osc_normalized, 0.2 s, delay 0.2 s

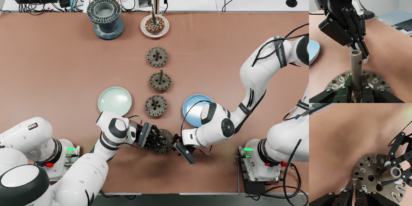R 16 -81 65, -12 50 -86, 69 66 29, 8. L 50 -20 56, -24 -83 -50, -92 36 -15, 18. Camera -93 25 1043, 34 0 -94, 0 -100 0

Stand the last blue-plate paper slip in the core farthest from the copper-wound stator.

[0.005, 0.005, -0.016, 0.000, 0.000, 0.000, 1.00, 0.000, 0.000, 0.000, 0.000, 0.000, 0.000, 1.00]
